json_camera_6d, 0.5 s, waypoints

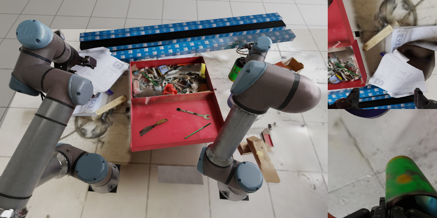R 519 -260 1189, 20 13 97, -88 -42 24, 7. L -342 -181 807, 0 4 100, -100 -5 0, 88. Camera 1023, 1 -50 -87
{"right": {"position": [0.519, -0.260, 1.189], "rotation": [-0.440, 0.897, -0.034, -0.876, -0.421, 0.236], "gripper": 0.007}, "left": {"position": [-0.342, -0.181, 0.807], "rotation": [-0.051, 0.998, -0.042, -0.999, -0.051, 0.000], "gripper": 0.088}}

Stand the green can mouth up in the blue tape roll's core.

{"right": {"position": [0.506, -0.236, 1.081], "rotation": [-0.096, 0.970, -0.221, -0.992, -0.076, 0.101], "gripper": 0.000}, "left": {"position": [-0.342, -0.181, 0.807], "rotation": [-0.051, 0.998, -0.041, -0.999, -0.051, 0.000], "gripper": 0.088}}
